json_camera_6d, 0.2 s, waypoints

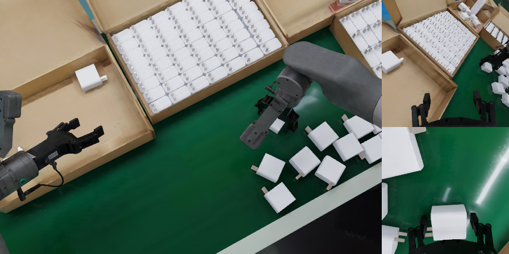R 201 -21 1134, -3 33 94, -80 -57 18, 70. L -214 3 959, 62 -47 63, 77 21 -60, 70. Camera 1097, 0 -30 -96
{"right": {"position": [0.201, -0.021, 1.134], "rotation": [-0.596, 0.751, -0.283, -0.802, -0.570, 0.178], "gripper": 0.070}, "left": {"position": [-0.214, 0.003, 0.959], "rotation": [-0.151, -0.859, -0.489, 0.770, 0.208, -0.603], "gripper": 0.070}}

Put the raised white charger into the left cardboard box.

{"right": {"position": [0.200, -0.020, 1.134], "rotation": [-0.597, 0.750, -0.285, -0.802, -0.571, 0.177], "gripper": 0.029}, "left": {"position": [-0.214, 0.003, 0.959], "rotation": [-0.151, -0.859, -0.489, 0.770, 0.208, -0.604], "gripper": 0.070}}
